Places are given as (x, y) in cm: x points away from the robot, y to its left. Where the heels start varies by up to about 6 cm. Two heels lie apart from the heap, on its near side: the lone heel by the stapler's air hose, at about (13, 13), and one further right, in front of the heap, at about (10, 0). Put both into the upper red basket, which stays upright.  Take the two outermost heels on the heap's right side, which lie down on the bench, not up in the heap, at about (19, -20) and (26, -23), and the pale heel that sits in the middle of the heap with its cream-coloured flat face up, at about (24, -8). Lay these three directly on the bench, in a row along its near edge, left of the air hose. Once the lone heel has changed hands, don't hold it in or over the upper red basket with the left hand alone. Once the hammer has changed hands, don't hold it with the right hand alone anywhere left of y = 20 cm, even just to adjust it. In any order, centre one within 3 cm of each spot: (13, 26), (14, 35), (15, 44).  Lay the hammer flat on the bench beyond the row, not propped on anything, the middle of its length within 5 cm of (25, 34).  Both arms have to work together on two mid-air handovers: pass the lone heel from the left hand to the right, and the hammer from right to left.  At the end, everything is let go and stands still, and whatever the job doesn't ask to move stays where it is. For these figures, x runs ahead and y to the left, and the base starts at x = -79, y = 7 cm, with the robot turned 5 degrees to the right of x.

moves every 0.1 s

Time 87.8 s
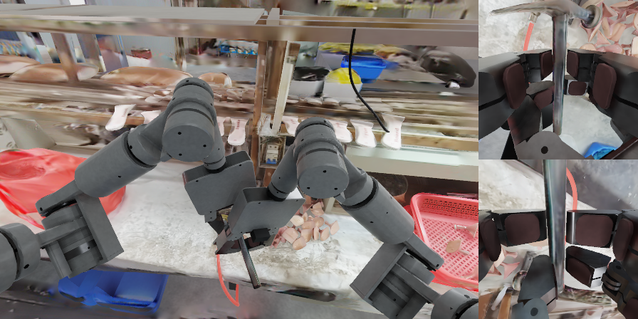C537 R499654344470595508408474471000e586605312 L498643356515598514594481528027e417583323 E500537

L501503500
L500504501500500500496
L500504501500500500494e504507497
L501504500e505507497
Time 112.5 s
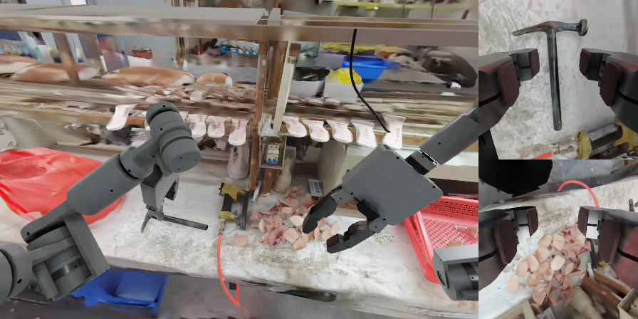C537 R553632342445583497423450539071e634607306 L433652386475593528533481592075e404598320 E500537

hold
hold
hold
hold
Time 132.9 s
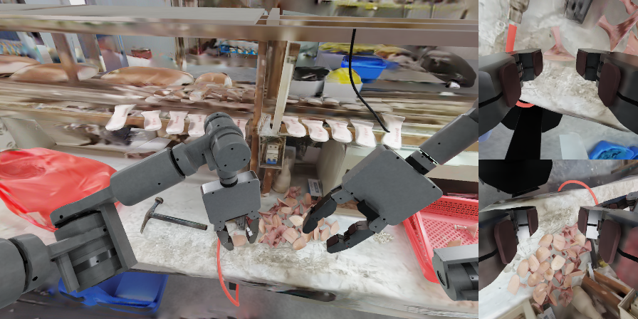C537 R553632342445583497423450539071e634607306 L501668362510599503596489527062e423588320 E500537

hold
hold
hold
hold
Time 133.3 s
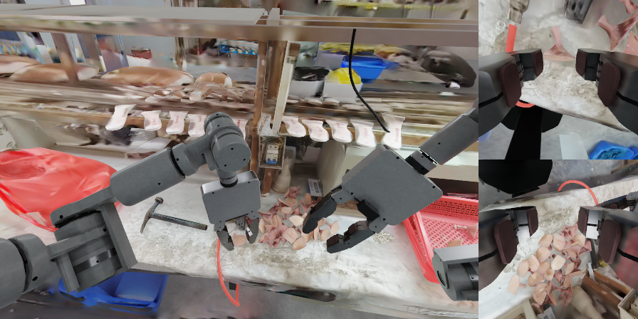C537 R553632342445583497423450539071e634607306 L501668362510599503596489527062e423588320 E500537

hold
hold
hold
hold
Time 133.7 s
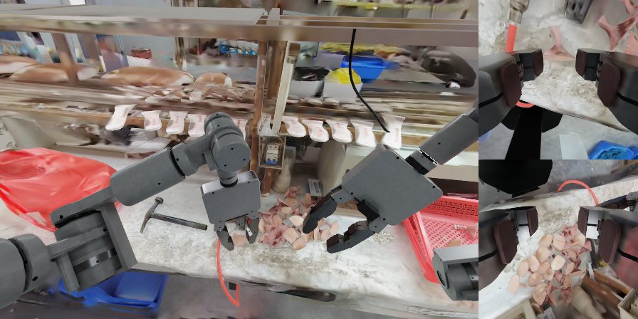C537 R553632342445583497423450539071e634607306 L501668362510599503596489527062e423588320 E500537

hold
hold
hold
hold
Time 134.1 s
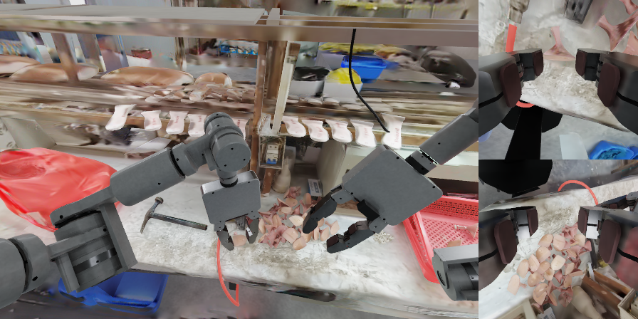C537 R553632342445583497423450539071e634607306 L501668362510599503596489527062e423588320 E500537

hold
hold
hold
hold
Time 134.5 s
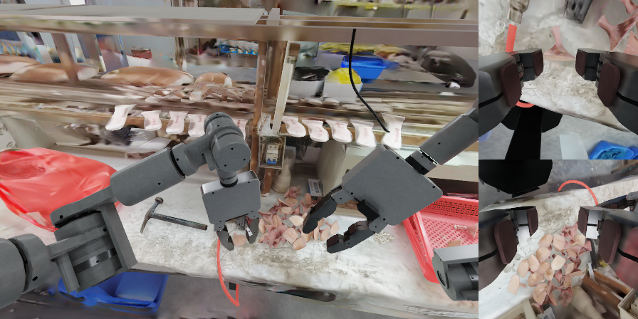C537 R553632342445583497423450539071e634607306 L501668362510599503596489527063e423588320 E500537

hold
hold
hold
hold
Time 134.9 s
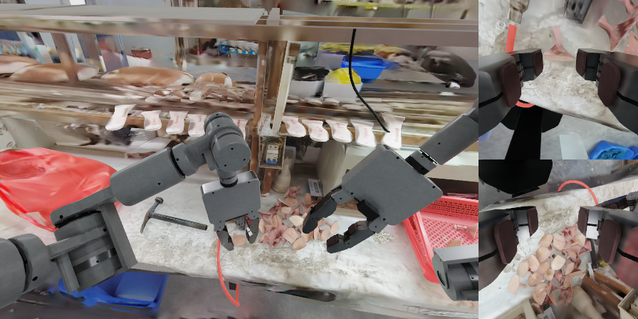C537 R553632342445583497423450539071e634607306 L501668362510599503596489527063e423588320 E500537

hold
hold
hold
L500500500500500501496
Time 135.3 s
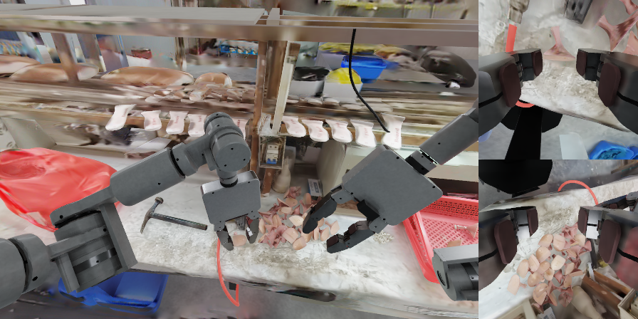C537 R553632342445583497423450539071e634607306 L501668362510599503596489527061e423588320 E500537

L500500500500500500494
L500500500500500500496
L500500500500500500494
L500500500500500500505
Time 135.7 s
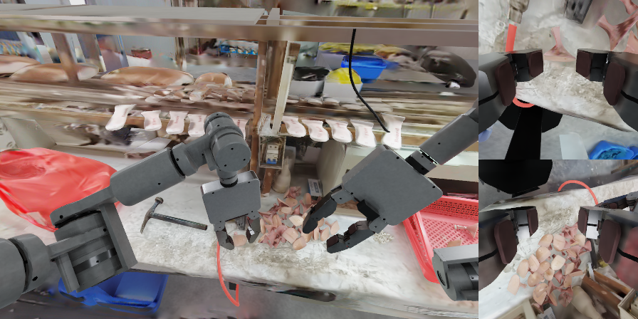C537 R553632342445583497423450539071e634607306 L501668362510599503596489527048e423588321 E500537

hold
L498480498
L497461497
L498454493500494498500
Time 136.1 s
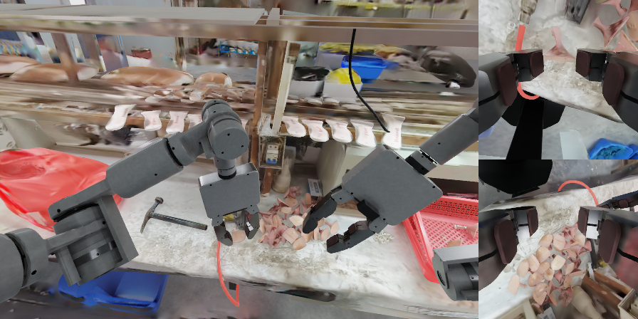C537 R553632342445583497423450539071e634607306 L499658361510599503595489529048e423584322 E500537

L499456487499489496500
L500476492499494497500
L500494499
hold
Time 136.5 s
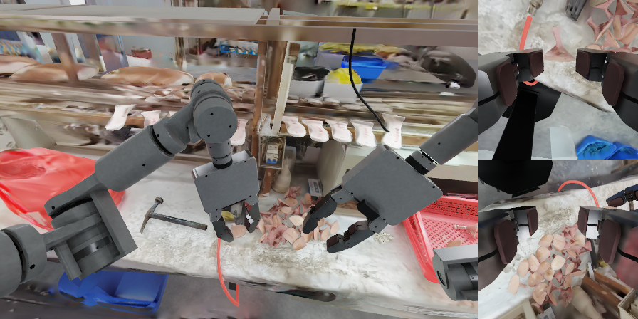C537 R553632342445583497423450539071e634607306 L500649358513599503593487536048e422583322 E500537

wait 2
L502501499499498499500e499501500
L505503495496493496500e496505500
L509505491492487493500e491510499
L512505488488481491500e488514499
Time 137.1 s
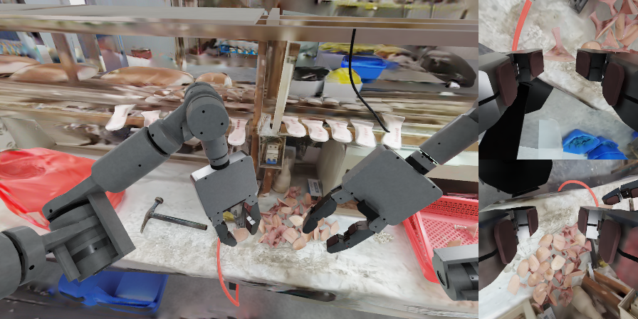C537 R553632342445583497423450539071e634607306 L502651355520598497585484550048e419586322 E500537

L514504487485477490500e485517498
L515502487482474489500e482519497
L516499489481472488500e480522496
L515495492480472489500e479522495
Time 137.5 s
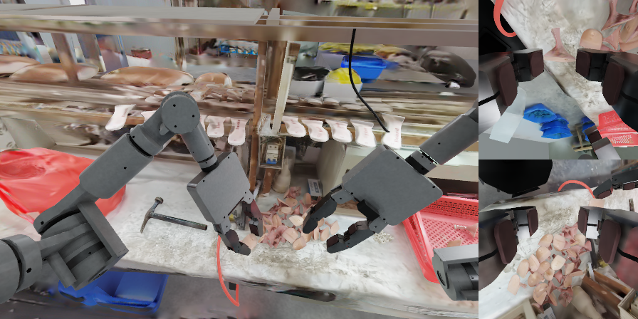C537 R553632342445583497423450539071e634607306 L509651350540590483555491583048e412593321 E500537

L512493494480474490500e481519494
L510491498481477491500e483518494
L508491500483480493500e486515494
L505492501487485495500e489511496
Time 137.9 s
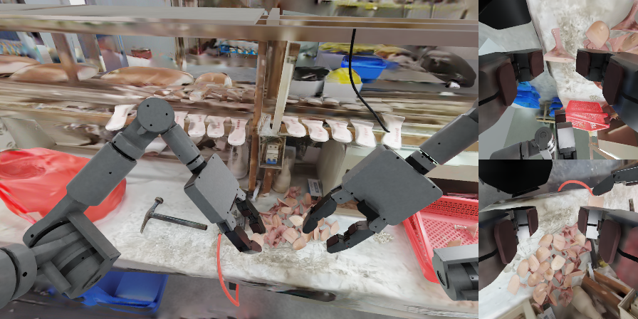C537 R553632342445583497423450539071e634607306 L514647349557579477525510596048e406600319 E500537

L502496501493492497500e493507497
L501499501497497499500e497503499
hold
hold
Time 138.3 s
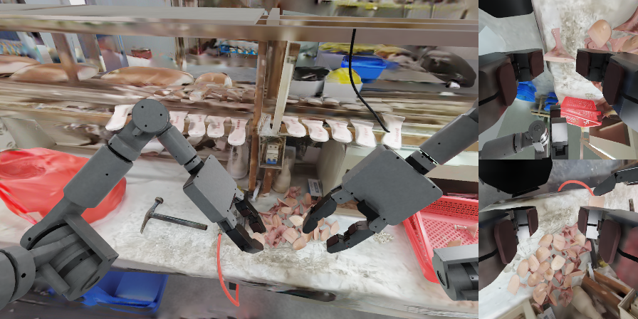C537 R553632342445583497423450539071e633607307 L514646349560577476521514597048e405601318 E500537

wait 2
R491501503501499499500e492499504
R468503510502499498500e472499512
R443504515503499497500e450498517
R429502514504498497500e439496517
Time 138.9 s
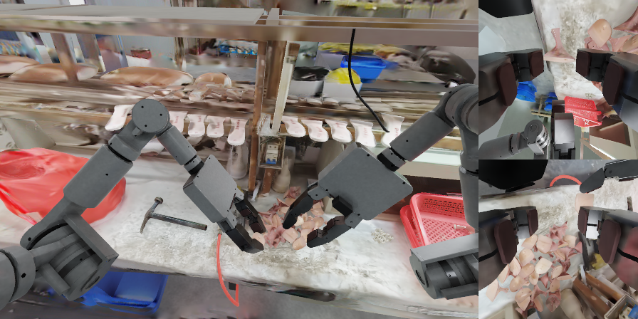C537 R537633347447585500421451537071e621607311 L514646349560577476521514597048e405601318 E500537

R433500510505497497500e442495513
R453498504504498498500e460496507
R480499500e484498502
R496500499
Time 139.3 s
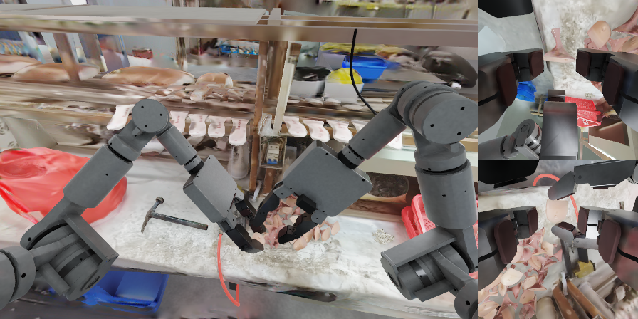C537 R521633349449586502419452533071e607605314 L514646349560577476521514597048e405601318 E500537

hold
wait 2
R497505500
R495511500
R494513500500499500500
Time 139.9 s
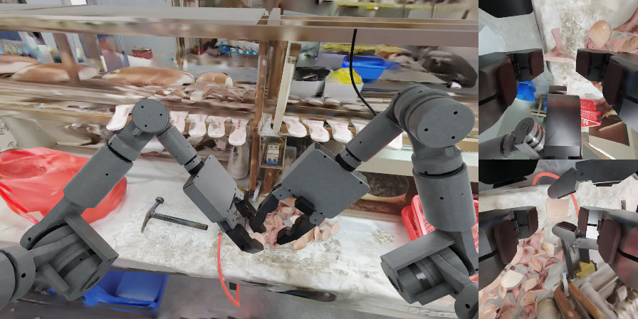C537 R520635349449586503419451534071e606607313 L514646349560577476521514597048e404601318 E500537

R494513500 Le492497502
R496510500e491509495 Le490496503
R495510499e489509494 L498501500
R492511499
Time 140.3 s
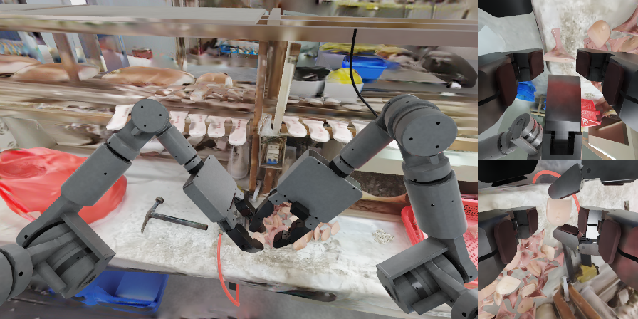C537 R518640349449586503419452533071e604610311 L514646349560576476521514597048e403600319 E500537

R493513499
R493513500
R492512500 Le491495503
R495509499 Le491495503
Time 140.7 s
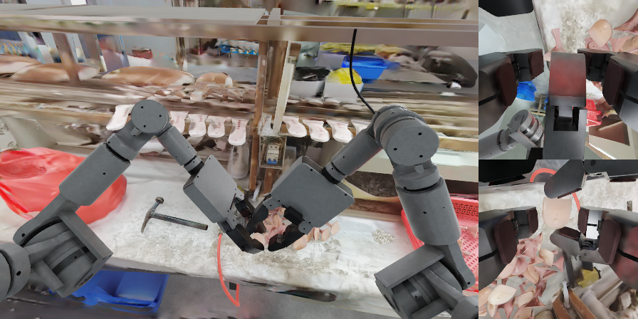C537 R515644349449586503419451533071e603613309 L514646349560576476521514597048e401600319 E500537

R495509499 L498500501
R493511500
R495509500
R498504500500499500476
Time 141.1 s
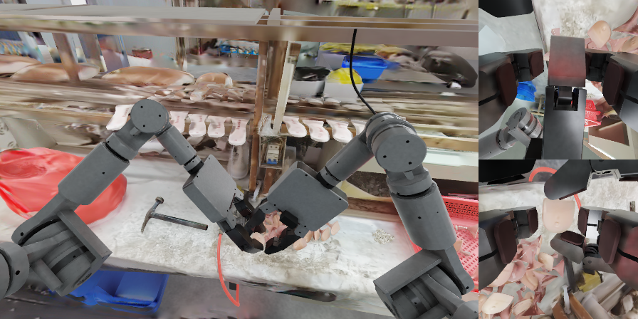C537 R513648349449586502419451533059e602615308 L514646349560576476521514597048e401599319 E500537

R500501500500499500476
R500500500500500500506
hold
R500500500500500500508
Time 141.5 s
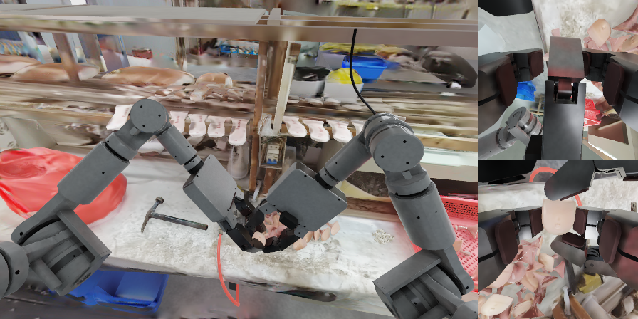C537 R513648349450586502419452533045e602615308 L515645349560576476521514597048e400599319 E500537

hold
hold
hold
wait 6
Le494497502
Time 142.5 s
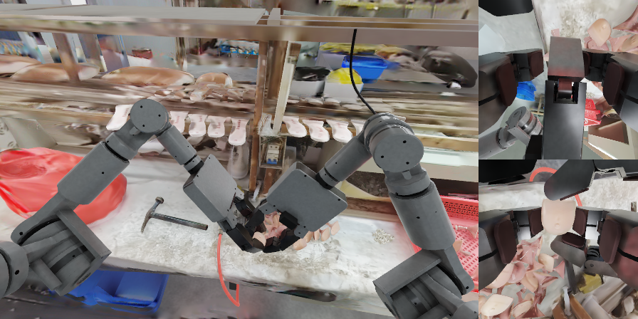C537 R513649349450586502419452533045e602615308 L515645349560576476521514597048e400599320 E500537

L500500500500500500534e493496502
L499501500500500500534
L501500500500500500511
hold
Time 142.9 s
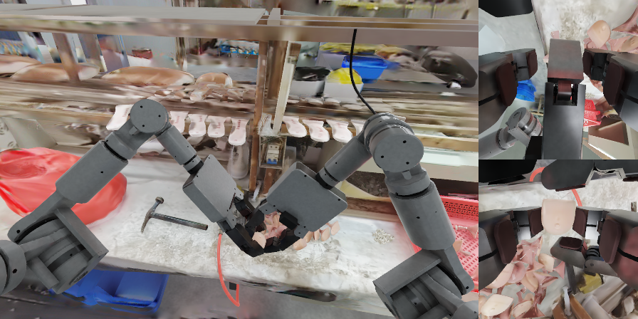C537 R513649349450586502419452533045e602615308 L514646349560576476521514597079e399598320 E500537

R502495499
R505489499
R506487501
R506487501
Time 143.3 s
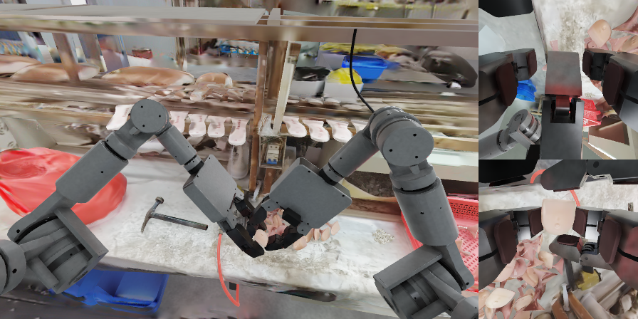C537 R515644349450586502419452532045e602613309 L514646349560576476521514597079e399597320 E500537

R506487500
R505487500 Le494497502
R512477500 L488485505e489488505
R519467500 L475471510
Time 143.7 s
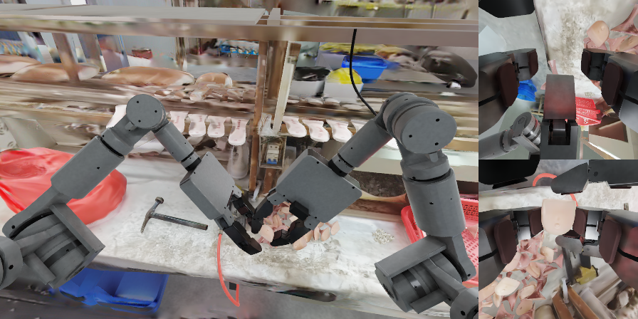C537 R519637348450586501419452533045e603608312 L511642350560576476521514597079e397594321 E500537

R523464501 L475462512
R525465501 L478460510
R515480501e499489507 L488476506
R504494502e495498501 L497493503
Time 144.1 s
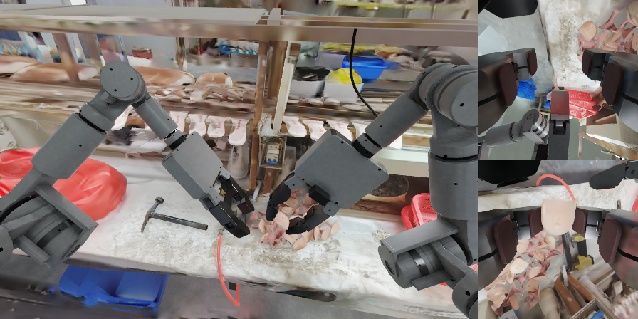C537 R527626349449586502419451533045e605602316 L504630354560576477521513597080e393587324 E500537

hold
hold
hold
hold
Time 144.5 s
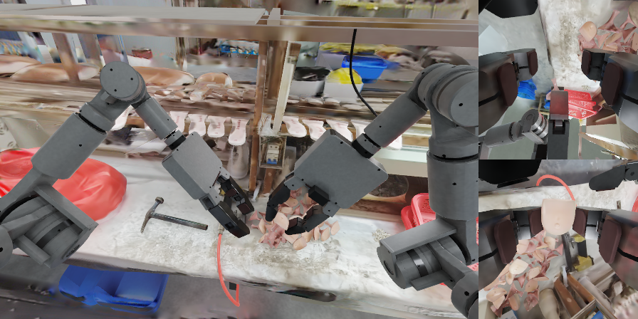C537 R527626349449586502419451533045e605602316 L504630353560576476521513597078e393587324 E500537

hold
hold
hold
hold
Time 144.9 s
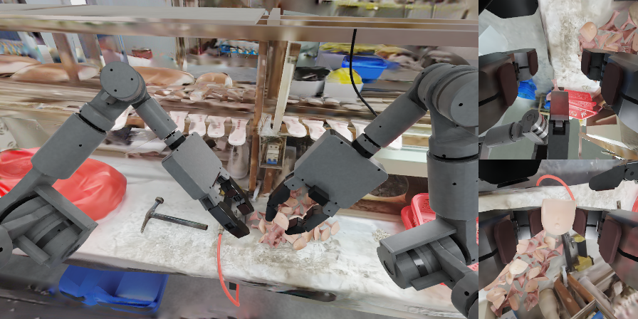C537 R527626349449586502419451533045e605602316 L504630353560576476521514597080e393587324 E500537

hold
hold
hold
hold
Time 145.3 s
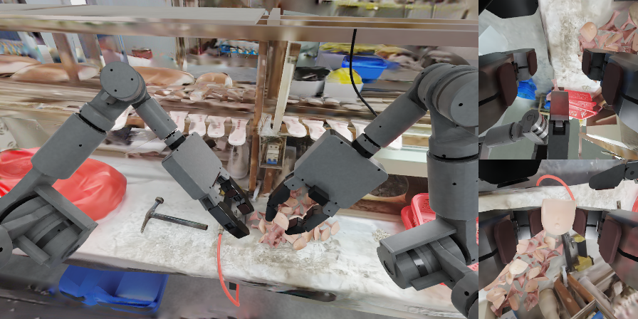C537 R527626349449586502419451533045e605602316 L504630353560576476521514597079e393587324 E500537

hold
hold
hold
hold
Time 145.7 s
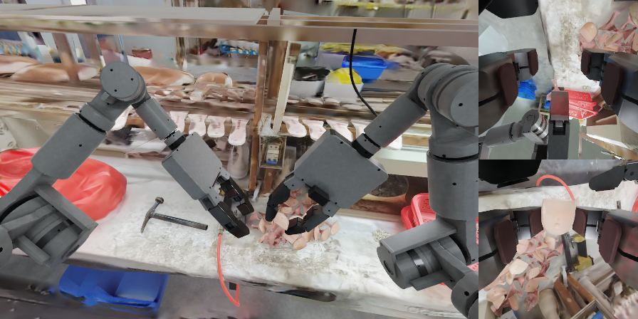C537 R527626349449586502419451533045e605602316 L504630353560576476521514597079e393587324 E500537

hold
hold
hold
hold
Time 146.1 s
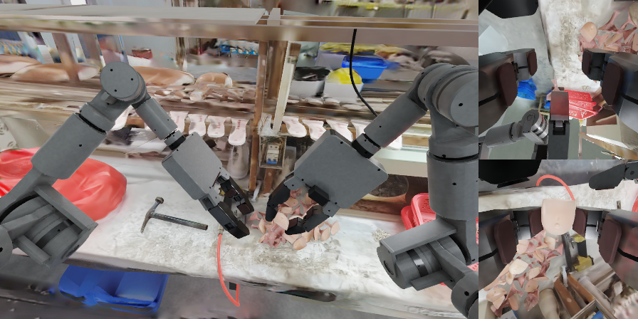C537 R527626349449586502419451533045e605602316 L504630353560576476521514597080e393587324 E500537

hold
hold
hold
hold
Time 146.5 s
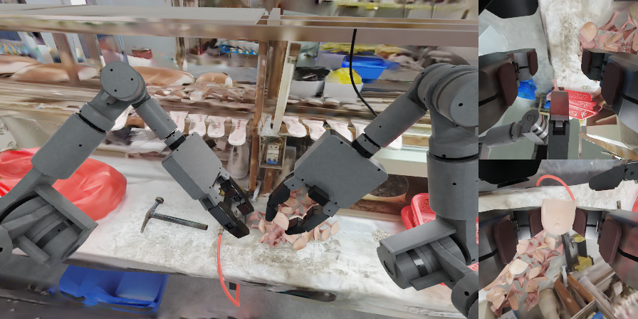C537 R527626349449586502419451533045e605602316 L504630353560576476521514597078e393587324 E500537

hold
hold
hold
hold
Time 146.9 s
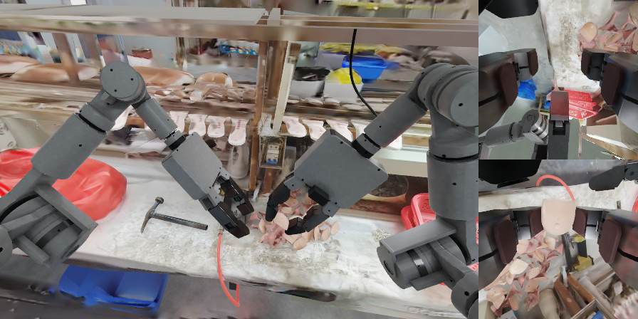C537 R527626349449586502419451533045e605602316 L504630353560576476521514597080e393587324 E500537

hold
hold
hold
hold
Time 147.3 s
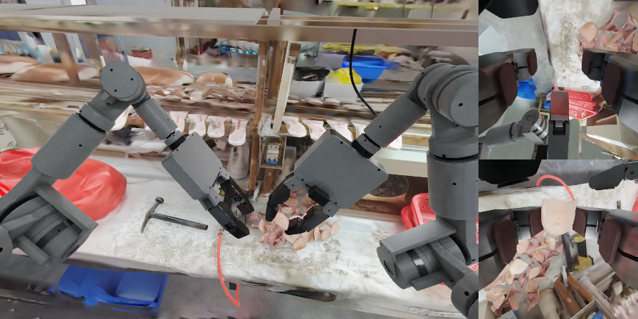C537 R527626349449586502419451533045e605602316 L504630353560576476521514597079e393587324 E500537

hold
hold
hold
hold
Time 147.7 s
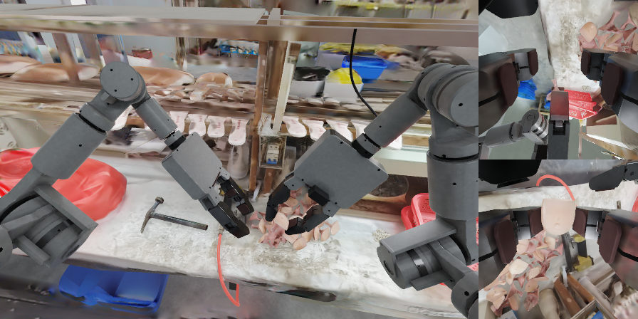C537 R527626349449586502419451533045e605602316 L504630353560576476521514597079e393587324 E500537

hold
hold
hold
hold
